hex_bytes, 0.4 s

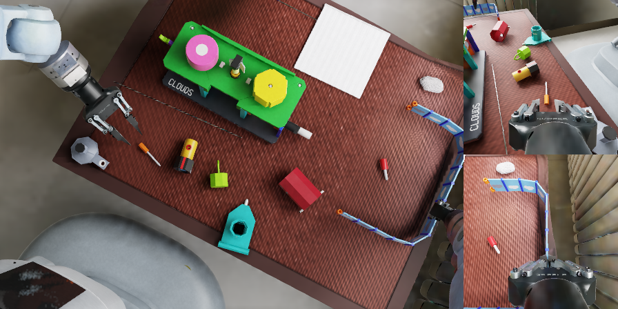R 437 1070 53, 14 95 27, 89 0 -45, 3. L -212 1076 203, 49 71 -51, -73 1 -68, 32. Camera 1118, 0 99 15, 100 0 0

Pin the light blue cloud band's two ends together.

802803803800800800FFF800800800800800800B2F
